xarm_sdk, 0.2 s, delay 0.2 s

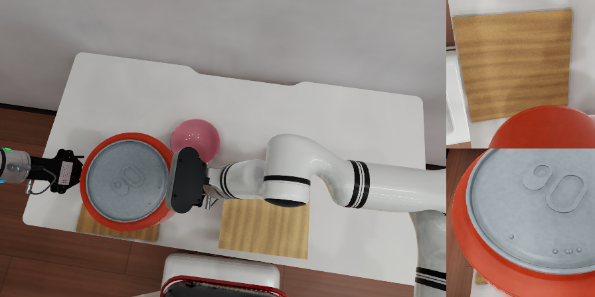R 272 106 166, 6 49 -87, 100 1 8, 0. L 268 330 171, 15 -42 -90, 99 -2 17, 0. Camera 167 13 829, 28 3 -96, 12 -99 0
right.set_servo_cartesian([271.8, 105.7, 166.1, 174.8, -29.5, 93.4])
right.set_gripper_position(0)
left.set_servo_cartesian([268.4, 329.8, 170.7, 169.4, 24.0, 84.6])
left.set_gripper_position(0)

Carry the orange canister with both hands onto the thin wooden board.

right.set_servo_cartesian([267.3, 192.5, 174.4, 173.7, -33.4, 94.5])
left.set_servo_cartesian([266.4, 376.0, 172.5, 168.8, 27.4, 84.0])
